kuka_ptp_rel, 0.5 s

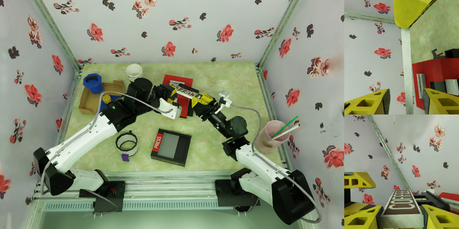R joints 25 58 23 52 -18 33, 286 -112 328, 69 67 27, 70 -55 -46, 35. L joints -47 78 78 -23 4 79, 290 -20 344, 57 -71 -42, -43 18 -89, 34. Camera -158 -15 985, 49 0 -87, -1 -100 -1

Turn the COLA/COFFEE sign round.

R: PTP_REL {A1 0.02, A2 0.33, A3 0.00, A4 0.00, A5 0.00, A6 0.00}
R: GRIP(24.5)
L: PTP_REL {A1 -0.15, A2 0.06, A3 0.28, A4 -0.23, A5 -0.14, A6 -0.05}
L: GRIP(34.0)
